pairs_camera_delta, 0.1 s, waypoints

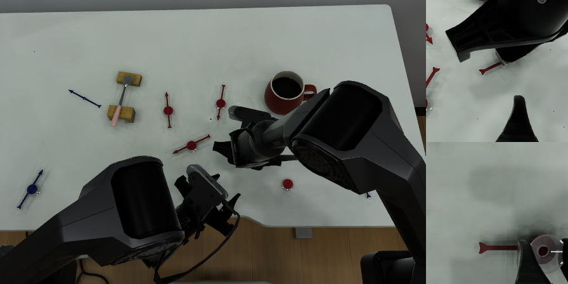R 78 31 878, 8 10 99, 97 23 -10, 26. L 24 98 801, 59 -35 73, 71 66 -25, 52. Camera 855, -1 -35 -94

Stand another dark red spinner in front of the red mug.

R: position x=+0 y=-1 z=-4 rotation rx=-1.5 ry=-0.3 rz=+0.6 grip=-7 | L: position x=+1 y=+0 z=+0 rotation rx=-0.1 ry=+0.5 rz=+0.1 grip=-1
